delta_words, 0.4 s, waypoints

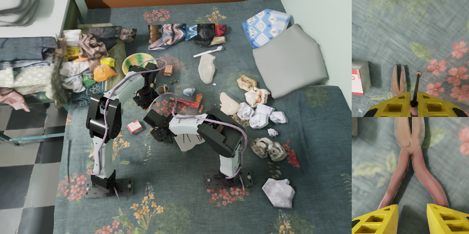R -79 962 405, -22 93 29, 78 -1 63, 28. L -139 902 518, 0 100 -2, 76 1 65, 6. Camera 981, 0 89 46, 100 1 0

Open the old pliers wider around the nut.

R right 1 near 2 tipaway 0 open 15 L right 0 tipaway 0 close 6
